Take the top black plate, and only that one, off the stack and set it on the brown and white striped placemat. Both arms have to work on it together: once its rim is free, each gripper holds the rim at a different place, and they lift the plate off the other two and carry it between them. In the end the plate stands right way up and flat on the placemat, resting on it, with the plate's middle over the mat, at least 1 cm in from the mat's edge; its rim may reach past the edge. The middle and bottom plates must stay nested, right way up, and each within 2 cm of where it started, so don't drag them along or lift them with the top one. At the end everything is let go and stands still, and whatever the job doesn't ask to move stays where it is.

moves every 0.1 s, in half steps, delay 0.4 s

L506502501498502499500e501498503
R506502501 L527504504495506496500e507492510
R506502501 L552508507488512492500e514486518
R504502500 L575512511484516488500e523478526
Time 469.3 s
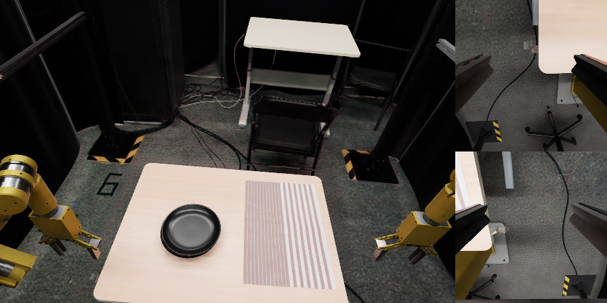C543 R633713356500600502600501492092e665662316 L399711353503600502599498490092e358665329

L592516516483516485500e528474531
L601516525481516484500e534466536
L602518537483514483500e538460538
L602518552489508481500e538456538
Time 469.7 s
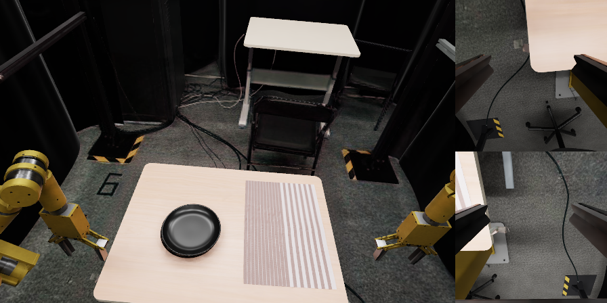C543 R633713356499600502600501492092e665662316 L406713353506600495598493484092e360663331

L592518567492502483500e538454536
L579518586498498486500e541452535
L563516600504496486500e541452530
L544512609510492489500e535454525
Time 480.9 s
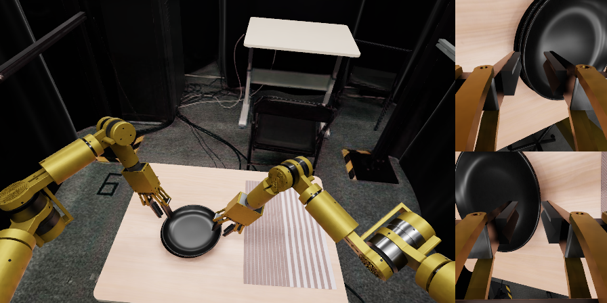C543 R500722385462591518589541479029e586648325 L452721398533594491591466477029e387639349

R501508498 L498508499
R503508499 L498506499
R503506499 L499506497
R501506498 L500506500
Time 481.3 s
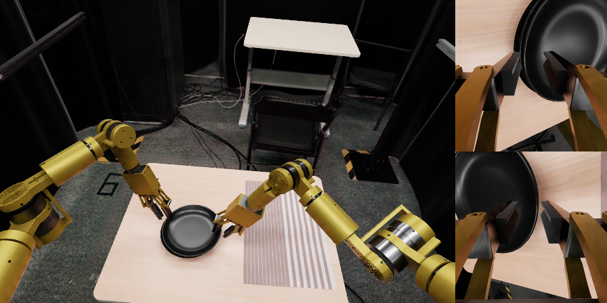C543 R500724385462591518589541479029e587650325 L452723398533594491591466477029e387640349

R501504498 L500506500
R501504498 L498506499
R503506499 L499506497
R503506499 L499506497
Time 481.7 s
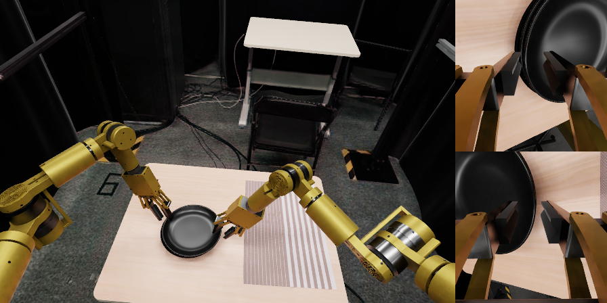C543 R500725384462591518589541479029e587651325 L452724398533594491591466477029e387640349

R501506498e505494504 L498506499
R501506498e505494504 L500506500
R505504503 L500506500
R504504502 L498504499
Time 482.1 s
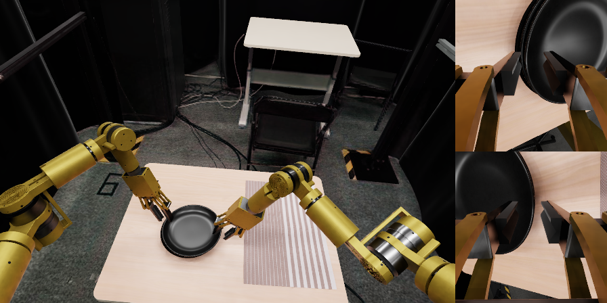C543 R501726384462591518589541479029e588651325 L452725398533594491591466477029e386641349

R500504500 L499504497
hold
hold
hold
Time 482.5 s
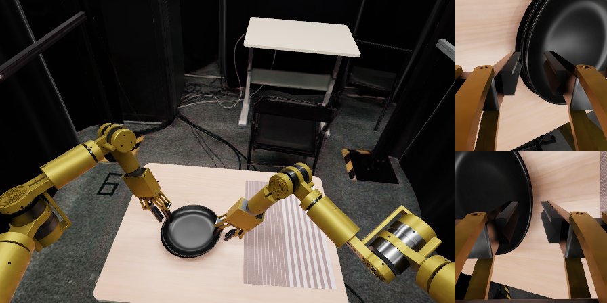C543 R501727384462591518589541479029e589651325 L452726397533594491591466477029e386641349

hold
R500504500 L499502502498500499500
R497506501 L497504501
R496506500 L499506502
R496504500 L500504500
R496502500 L498504499
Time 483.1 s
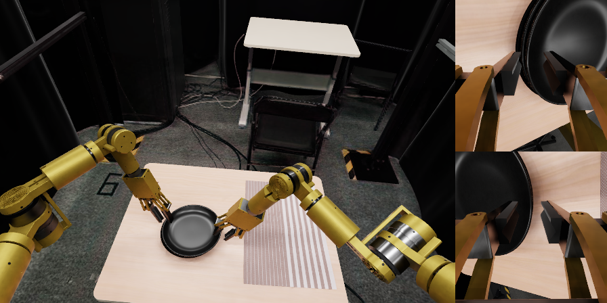C543 R501727384462591518589541479029e589651325 L452727397533594491591466477029e386642348

R497504501 L497504501
R497504501 L497506501
R497502501 L498504499
R496502500497500501500 L498504499
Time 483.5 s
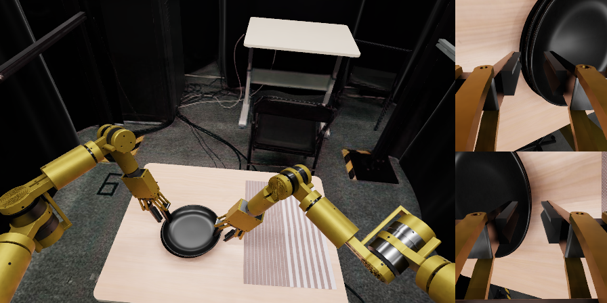C543 R501729384463591518589541478029e588651325 L451728398533594491591466477029e386642348

R496502500 L497504501
R495502502 L497504501
R496502503 L500504500
R497502501 L498506499
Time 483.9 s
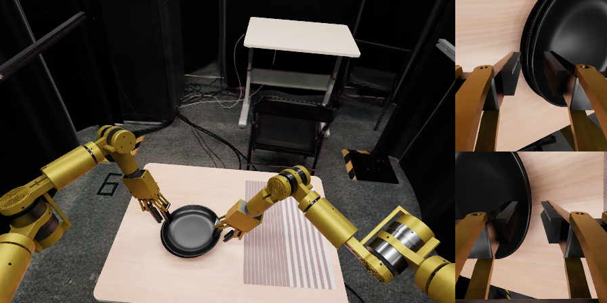C543 R500730384463591518589541478029e588651325 L451728398533594491591466477029e386642348

R497504501 L498506499
hold
hold
hold
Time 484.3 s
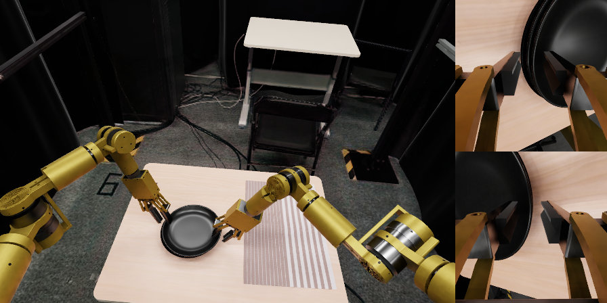C543 R500731385462591517588541478029e586650324 L451729398533594491591466477029e386643348

hold
hold
hold
hold
R500500500500500500471
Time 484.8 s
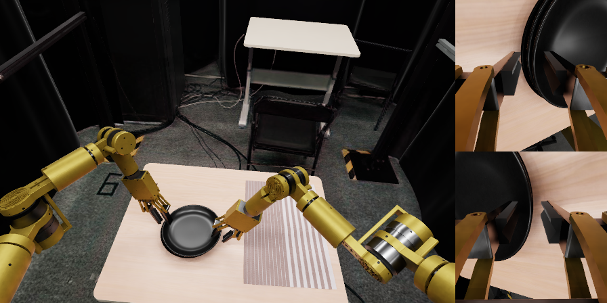C543 R499731385462591517588541478029e586650324 L451730398533594491591466477029e386643348

R500500500500500500471
R500500500500500500482
R500500500500500500492
R500500500500500500492
R500500500500500500492
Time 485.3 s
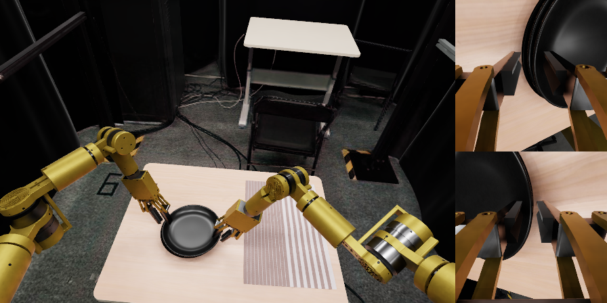C543 R499731385462591517588541478014e586650324 L450730398533594491591466477029e386643348

R498496499
R497490501
R495492502
R495496502
R496498500
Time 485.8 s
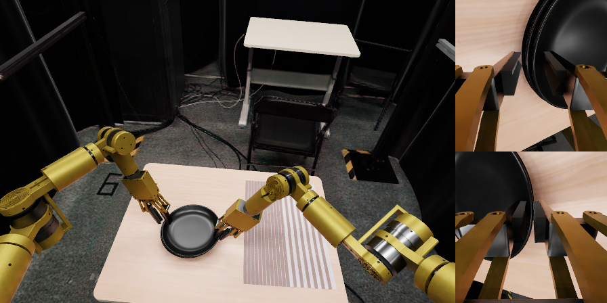C543 R499731385462591517588541477009e586650324 L450730398533594491591466477029e386643348

R495498502
R495498502
R496498500
hold
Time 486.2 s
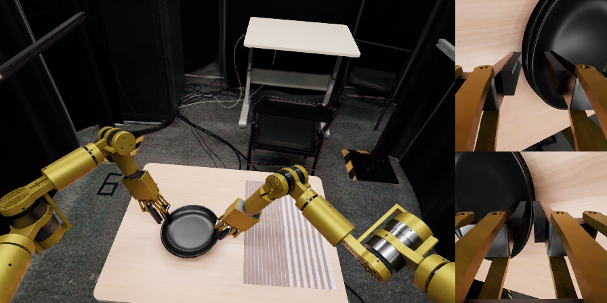C543 R498730385462591517588541477008e585649324 L450730398533594491591466477029e386643348

hold
hold
L500500500498498499471
L500502500498498499471
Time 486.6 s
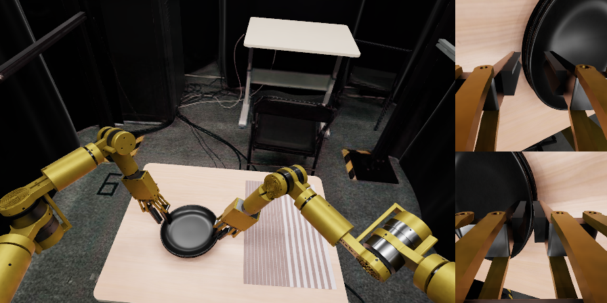C543 R498730385462591517588541477008e584648324 L450730398533594491591466477029e386643348

L500502500500500500482
L500500500500500500494
L500500500500500500494
L500500500500500500494
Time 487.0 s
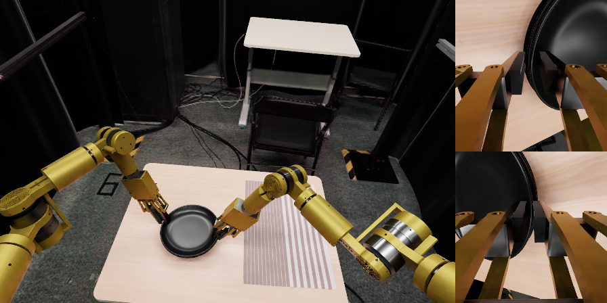C543 R498730385462591517588541478008e584648324 L450730398533594491591466478013e386643348

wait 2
R500496500 L500498500
R500492500 L500492500
R500488500 L500486500
R500484500 L502482501
R499480502 L501476503
R499476502 L501470503
R499482502 L501478503
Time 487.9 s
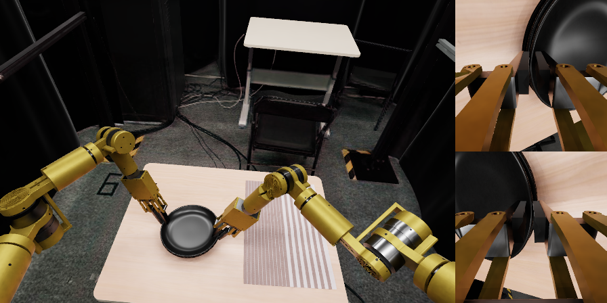C543 R498729385462591517589541477008e584647324 L450729398534594491591465478007e386643348

R501482503 L501478503
R500478500 L500474500
R499480502 L502476501
R499490502 L501486503
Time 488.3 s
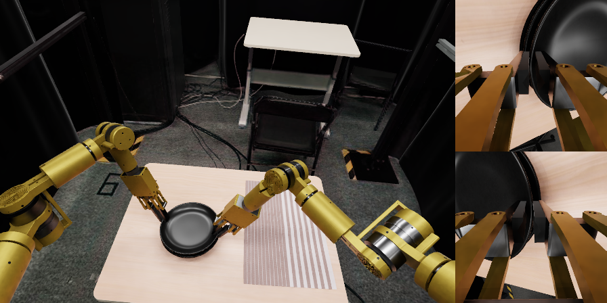C543 R498725385462591517588541477008e584646325 L450725398533594491591466478007e386641349

L502494501
hold
hold
R512500499 L512496497501498498494
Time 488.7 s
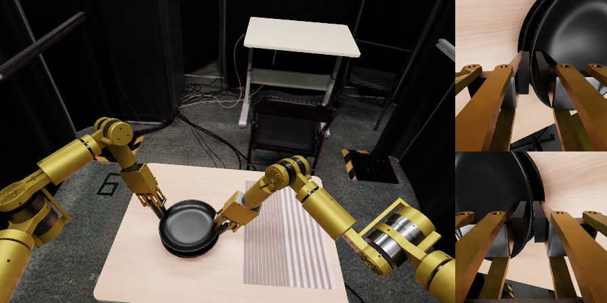C543 R497722385462591517588541478008e584644325 L450722398533594491591466478007e386639349

R523500498501496498493 L525496494
R529500500 L526498492500496500494
R527502499500498500493 L523498493
R527502499500496500493 L524498491500496500494
R529504498 L527500490
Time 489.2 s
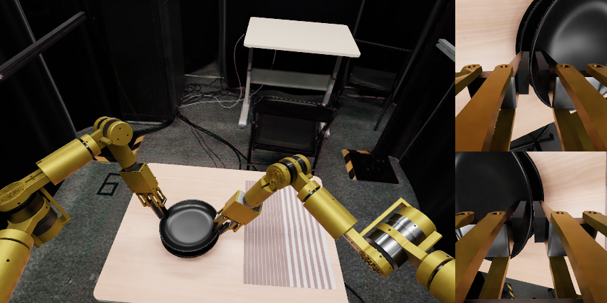C543 R499721385462591517589541478008e586645326 L451721397533594491591466478007e386639349

R531502499500498500493 L529500489500496500494
R529502498500496500493 L528500491
R529502498 L527500490500496500494
R532504497500498500493 L527500489
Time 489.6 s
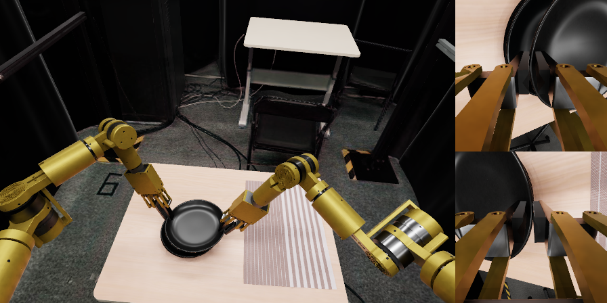C543 R504720385462591516589541481008e591648327 L456720396533594492592466481007e387639349

R532504497500496500493 L529500489500496500494
R531502499 L528500491
R529502498500498500493 L527500490500498500494
R529502498500496500493 L527500489500496500494
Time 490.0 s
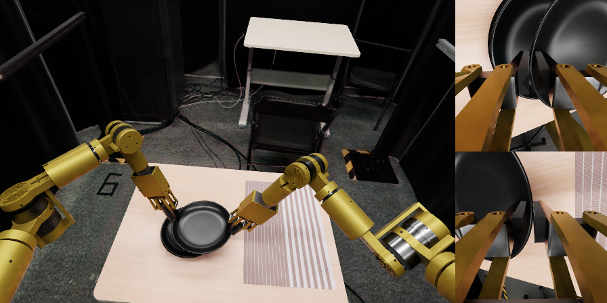C543 R510720384461591516590541483008e597652328 L462720394534594493592466483007e388639349

R529502498 L529500489
R529502498500498500493 L527500490500498500494
R529502498500498500493 L527500490500496500494
R531502499500496500493 L529498489
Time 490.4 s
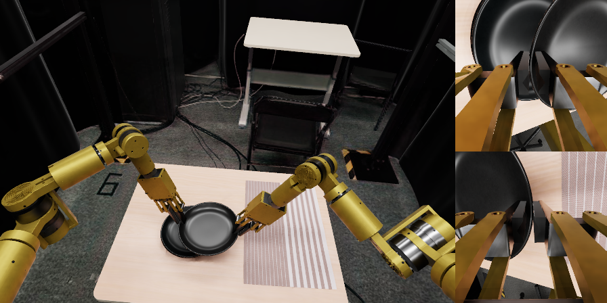C543 R516720384461591515590541485008e603654329 L467720392534594494593466486007e390640349

R531502499 L529500489498496499494
R529502498500498500493 L528500491
R529502498501496498493 L528500491500498500494
R529502498 L529500489500496500494
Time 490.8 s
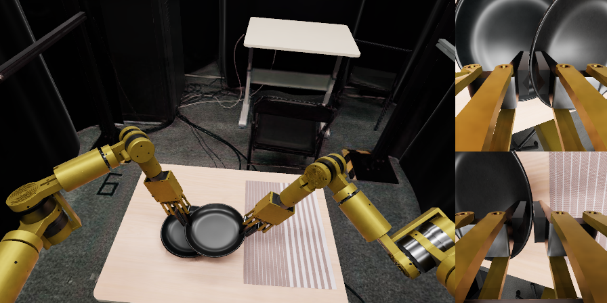C543 R521720383460591514590541488008e608656330 L473720390534594495593466488007e393640350

R529502498500496500493 L527500489
R528502498 L527498489500496500494
R529502498498496499493 L528498491
R529500498 L529500489500498500494
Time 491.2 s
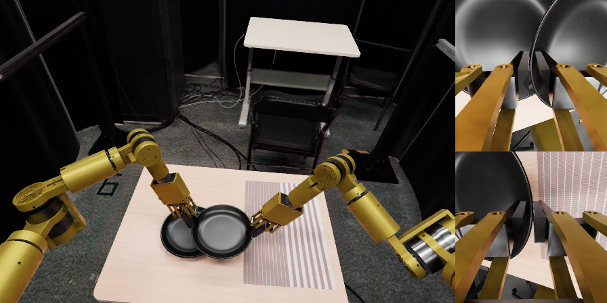C543 R527720382460591513591541490008e613657330 L478720389534594495593465491007e396640350

R529500498500498500493 L529500489500498500494
R529500498502498501493 L529500489500498500494
R529502498500496500493 L528500491500496500494
R529502498 L528500491
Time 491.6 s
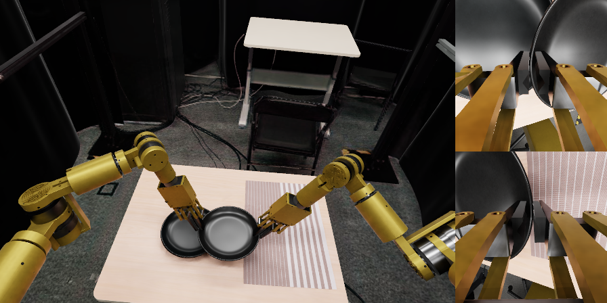C543 R533721382460591511591541493008e618658330 L484720386534594496594466494007e399640350

R529500498500498500493 L527500489500496500494
R528502498500498500493 L527498489
R528502498500496500493 L528498491500496500494
R529502498 L529500489
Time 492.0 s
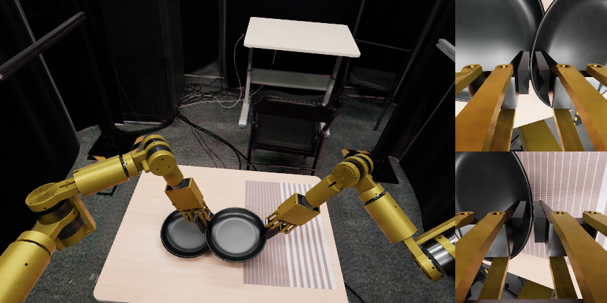C543 R539721381460591510591541495008e623659330 L490720385534594497594465496007e403640350

R529500498500498500493 L529500489501498498494
R528500498500498500493 L527498490
R527500499500496500493 L527500490500496500494
R529502498 L529500489
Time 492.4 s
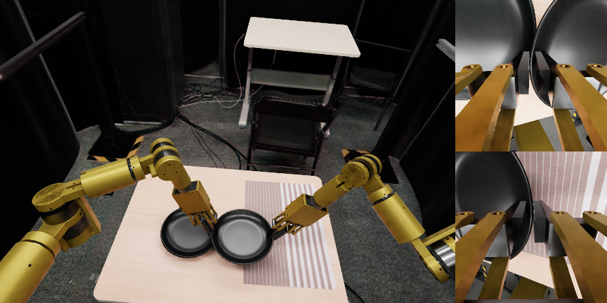C543 R545721380460591509591541497008e628660329 L495720382534594497594466498007e406640350

R529502498500498500493 L529500489500498500494
R529502498500498500493 L528498491
R528502498500496500493 L529498489502498501494
R528502498 L529500489502496501494
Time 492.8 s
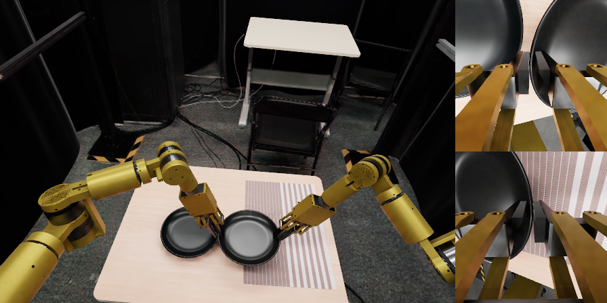C543 R550721380459591508591541500008e633660329 L501720381535594498594465501007e410640349

R529502498500498500493 L529500489
R529502498500498500493 L528500491500498500494
R528504498500498500493 L529502489
R528508498500496500493 L527506489500498500494
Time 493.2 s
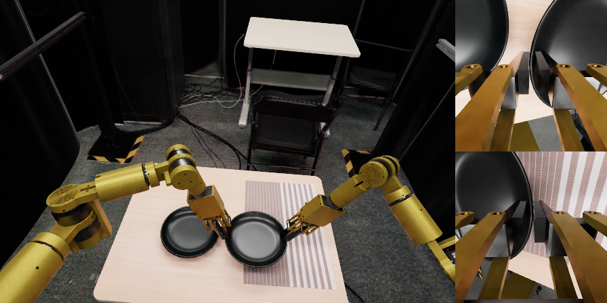C543 R556721380459591507591541502008e637660328 L506720379535594500594465503007e415640349

R528508498 L529506489500496500494
R528508498498498499493 L527506490
R528512498498498499493 L527510490500498500494
R525514498 L527512490
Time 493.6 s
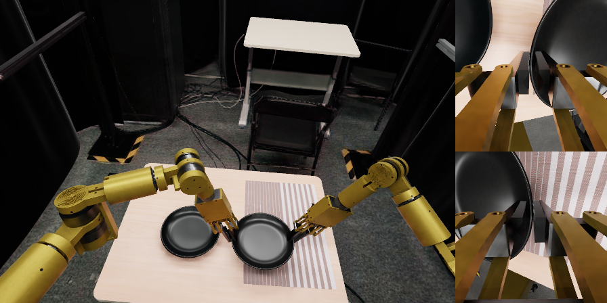C543 R561721379459591506591541504008e641660327 L512721377534594500594466505007e419640348

R523516498500498500493 L525514490500498500494
R523514498 L522512490
R514510498500498500493 L514508493
R512512499 L511510494500498500494
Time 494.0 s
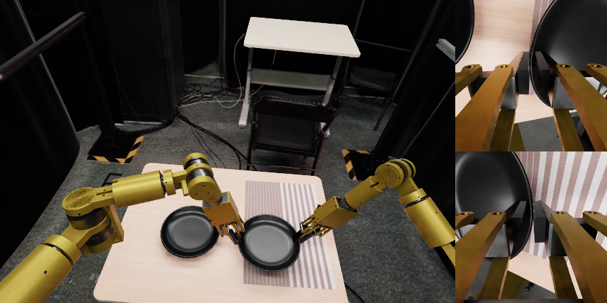C543 R567723378459591505591541506008e645661325 L517722376534594501594466507007e424640346

R512514497 L513514495
R514516498 L513514495
R512516499498498499493 L511512496
R510514498 L511512496
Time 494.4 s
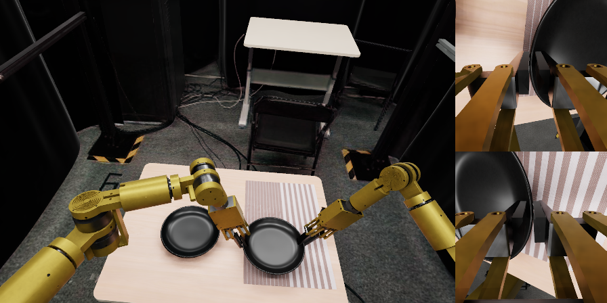C543 R570725378459591505591541508008e648662324 L521725374534594502594466509007e427641345

R507510499 L511510496500498500494
R507510499 L509510495
R505508498 L504506497
R503508499 L503506499
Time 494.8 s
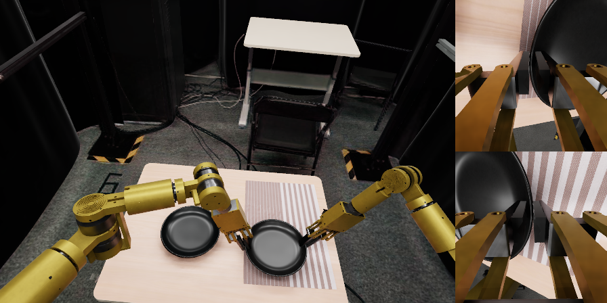C543 R572728378459591504591541509008e649663323 L523727374534594502593466510007e429642344

R503508499 L503508499
R503508499 L504508497
R503508499 L504508497
R503508499 L503508499
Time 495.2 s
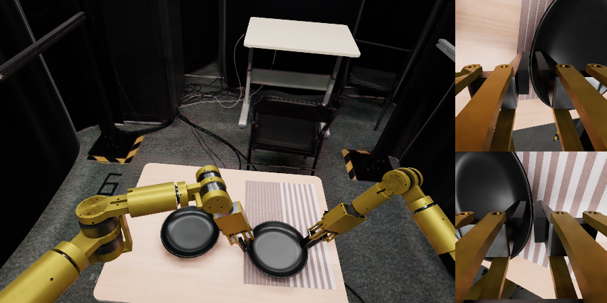C543 R574730378459591504591541509008e650663322 L524729373534594502593466510007e431643343

R503508499 L503506499
R500508500 L503506499
R500506500 L503506499
R503506499 L501504498
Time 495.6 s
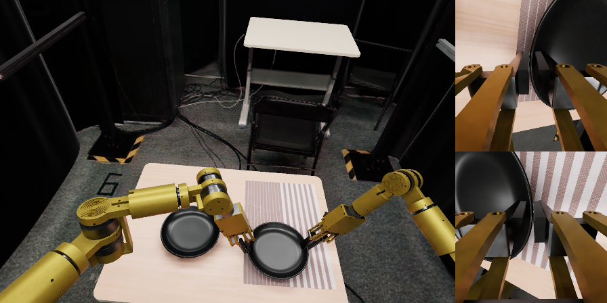C543 R574731378459591504591541509008e650664322 L525731373534594503593466510007e431643343

R501504498500500500493 L501502498
R500504500 L500504500
R500506500 L500504500
R500506500 L500506500
